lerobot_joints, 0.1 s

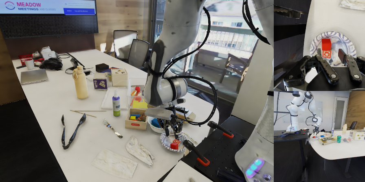R joints 30 37 -20 -143 31 155 63, 343 8 85, -32 -3 -95, 94 10 -32, 48. Camera 12 542 648, 67 -58 -46, -65 -76 2
{"j1.pos": 29.6, "j2.pos": 36.5, "j3.pos": -20.1, "j4.pos": -142.5, "j5.pos": 31.5, "j6.pos": 154.9, "j7.pos": 62.6, "grip.pos": 55}

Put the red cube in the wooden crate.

{"j1.pos": 27.2, "j2.pos": 38.0, "j3.pos": -16.6, "j4.pos": -144.1, "j5.pos": 33.9, "j6.pos": 160.8, "j7.pos": 57.8, "grip.pos": 55}
